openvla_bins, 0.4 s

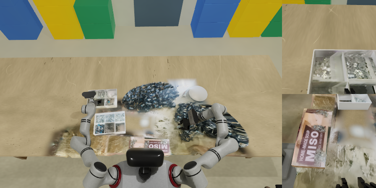R 289 236 1226, -56 45 69, -9 -87 49, 25. L -369 57 1402, -8 -13 99, 100 -6 7, 2. Camera 1317, -1 -53 -85

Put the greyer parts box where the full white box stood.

128 128 128 128 128 128 105 158 139 118 129 128 130 0
